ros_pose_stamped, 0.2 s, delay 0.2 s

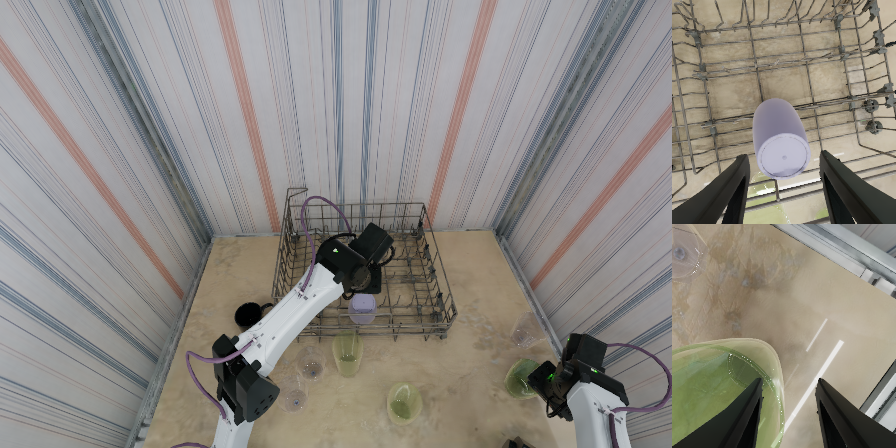R 155 -439 80, 18 -25 -95, -86 -50 -4, 37. L 367 -5 250, 45 -16 -88, -13 -99 11, 45. Camera -57 44 898, 70 2 -72, -1 -100 -3
right_pose: {position: {x: 0.1545, y: -0.4389, z: 0.0795}, orientation: {x: 0.854, y: -0.496, z: 0.144, w: 0.062}}
right_gripper: {position: 0.0373}
left_pose: {position: {x: 0.3673, y: -0.0046, z: 0.2503}, orientation: {x: 0.968, y: -0.049, z: 0.235, w: 0.069}}
left_gripper: {position: 0.0455}

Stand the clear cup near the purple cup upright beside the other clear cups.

right_pose: {position: {x: 0.1522, y: -0.4381, z: 0.0953}, orientation: {x: 0.848, y: -0.502, z: 0.154, w: 0.069}}
right_gripper: {position: 0.0381}
left_pose: {position: {x: 0.3666, y: 0.0535, z: 0.2836}, orientation: {x: 0.967, y: 0.007, z: 0.247, w: 0.063}}
left_gripper: {position: 0.0381}
